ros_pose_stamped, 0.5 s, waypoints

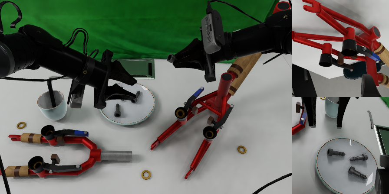R 440 -52 216, 17 84 -51, 96 -3 28, 12. L 384 65 170, 11 -80 -59, 97 -3 23, 36. Camera 33 40 536, 67 -3 -75, 0 -100 3
right_pose: {position: {x: 0.4397, y: -0.0522, z: 0.2163}, orientation: {x: -0.574, y: -0.651, z: -0.431, w: 0.246}}
right_gripper: {position: 0.0115}
left_pose: {position: {x: 0.3841, y: 0.0646, z: 0.1701}, orientation: {x: 0.674, y: 0.584, z: -0.245, w: 0.381}}
left_gripper: {position: 0.0357}

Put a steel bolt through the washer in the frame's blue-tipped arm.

right_pose: {position: {x: 0.4034, y: 0.0181, z: 0.1442}, orientation: {x: -0.557, y: -0.681, z: -0.357, w: 0.315}}
right_gripper: {position: 0.0000}
left_pose: {position: {x: 0.3914, y: 0.0747, z: 0.1765}, orientation: {x: 0.548, y: 0.685, z: -0.308, w: 0.367}}
left_gripper: {position: 0.0358}
